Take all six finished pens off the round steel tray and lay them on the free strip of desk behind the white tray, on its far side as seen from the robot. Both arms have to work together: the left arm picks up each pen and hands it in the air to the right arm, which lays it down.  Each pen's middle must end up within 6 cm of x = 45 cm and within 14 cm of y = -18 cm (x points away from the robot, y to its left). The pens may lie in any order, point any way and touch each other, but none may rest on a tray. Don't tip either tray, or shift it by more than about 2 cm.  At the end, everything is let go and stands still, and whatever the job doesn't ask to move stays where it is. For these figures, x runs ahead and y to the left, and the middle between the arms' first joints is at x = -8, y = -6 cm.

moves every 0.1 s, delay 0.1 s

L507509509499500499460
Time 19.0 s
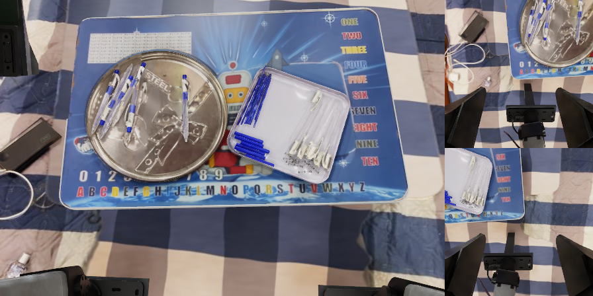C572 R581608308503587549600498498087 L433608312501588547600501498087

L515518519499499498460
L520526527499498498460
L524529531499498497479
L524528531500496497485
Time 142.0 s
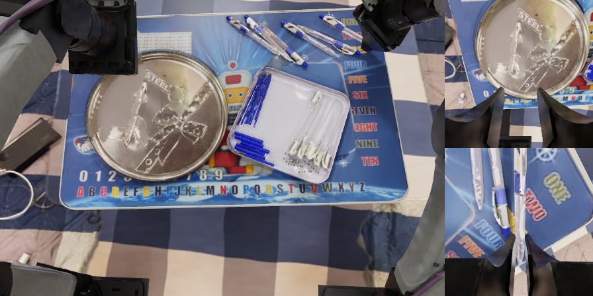C572 R570681365460587528555498584011 L460640328501591542600500499040

R503505493496500499500 L498505499
R503504493497500499500 L498506499
R502504494497500499500 L499506499
R503504494497500499514 L499505499
R503503493497500499510 L499505499
R503503493497500499507 L498505499
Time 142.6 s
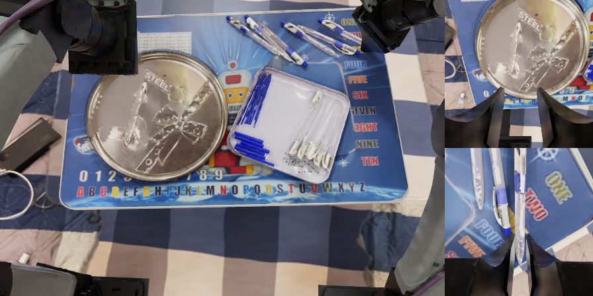C572 R570682365460587528555499584022 L460640328501591542600500499040

R502503493496500499500 L498505499
R502503493497500499500 L499505499
R503503494497500499500 L499505499
R509490490497500499500 L498505499
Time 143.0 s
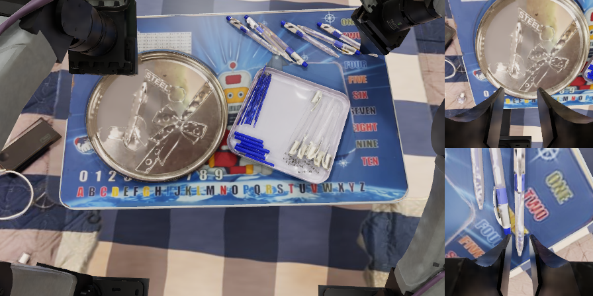C572 R569682365460588527555499584021 L460640328501591542600500499040

R514478486497500499500 L499505499
R517463481497504499500 L499505499
R520449477498509499500 L499505499
R518438475501515499500 L498505499
R514433473502521499500 L498505499
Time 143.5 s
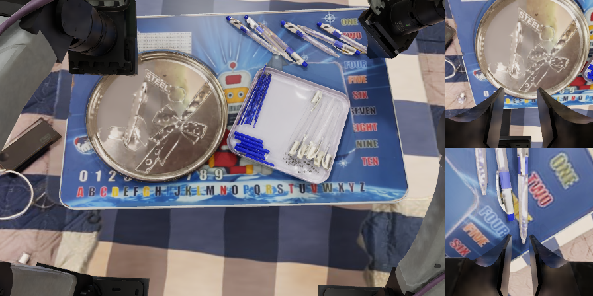C572 R574676361462588527559501581021 L460640328501591542600500499040

R508439469501524500500 L499505499
R506447470500526500500 L499505499
R505454470500528500500 L499505499
R505456472501529500500 L499505499
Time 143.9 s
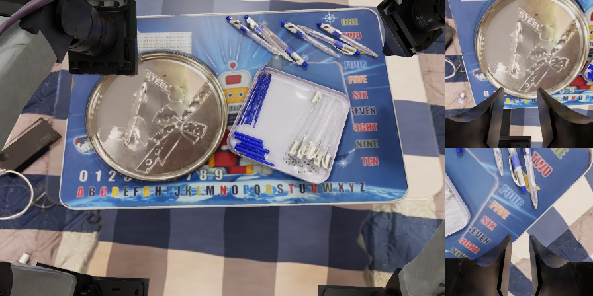C572 R574662351468589533575502567021 L460640328501591542600500499040

R504454474503529499500 L499505499
R503452476504529499500 L499505499
R503451476504529499500 L499505499
R502453475504529499500 L499505499
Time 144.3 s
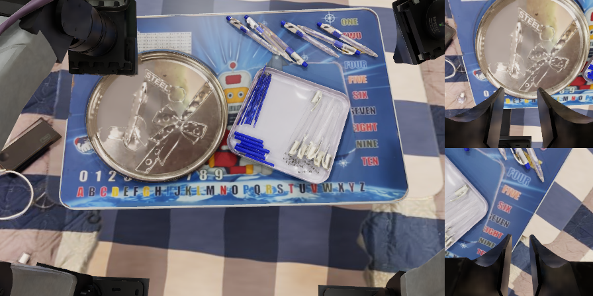C572 R575651343478588541590502545021 L460640328501591542600500499040

R500455473503528499500 L499505499
R499457469502528499500 L499504500
R500468475501521499500 L499504500
R501480480499514499500 L500503500
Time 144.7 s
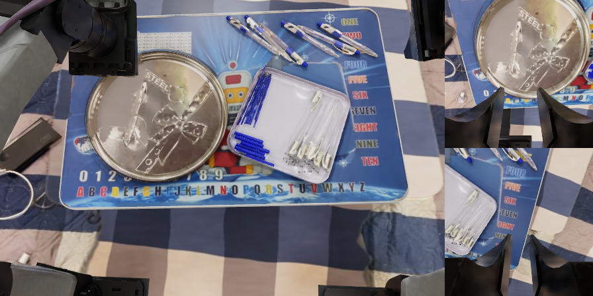C572 R574640337488586549597501523021 L460640328501591542600500499040

R502491486498509499500 L501503500
R502495488498506499500 L501502500
R501494489498504499500 L500502501
R501493490499503498500 L500502501
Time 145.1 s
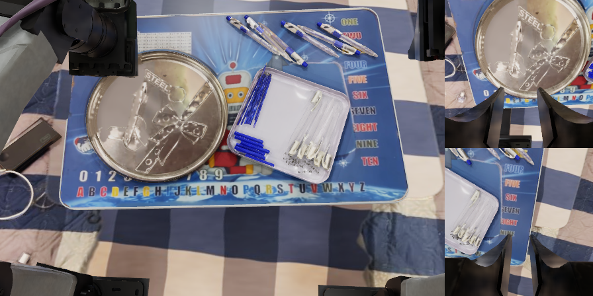C572 R574639336490587549598501517021 L459641328501591541600500499040

R501492491 L500502501
R501492491 L500502501
R501492491 L500502501
R501492491 L500502501
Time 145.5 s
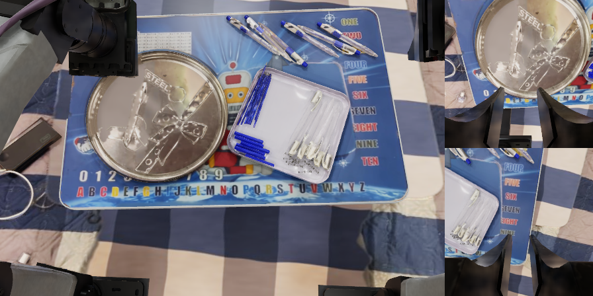C572 R575639336491587549599501517021 L459641328501591541600500499040

R501492491 L501502500
R501492491
R501492492
R500492494
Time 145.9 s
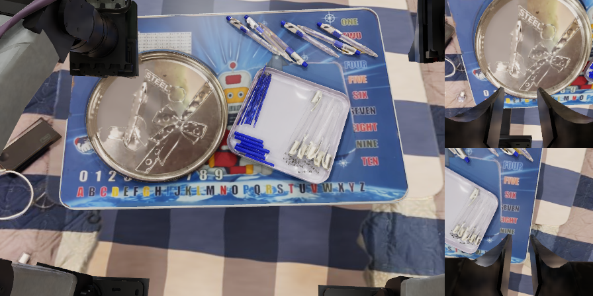C572 R575639335492587548599500516021 L460641328501591541600500499040

R500495496
R500498498
R500498499
R500498499
R500498499
R500498499
R500498499
R500498499
R500498499
R500498500
hold
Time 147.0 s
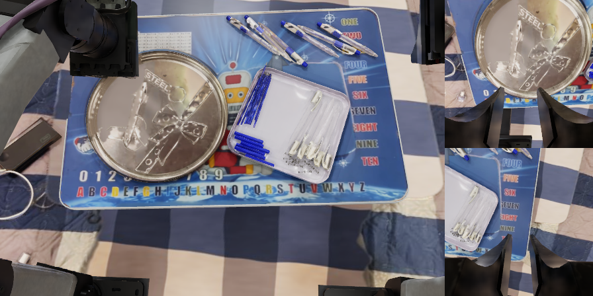C572 R575637334493587548599500515021 L459641328500591541600500499040

hold
hold
hold
hold
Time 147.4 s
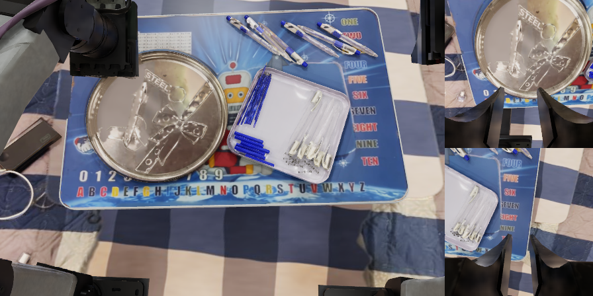C572 R575637334493587548599500515021 L459641328500591541600500499040

hold
hold
hold
hold
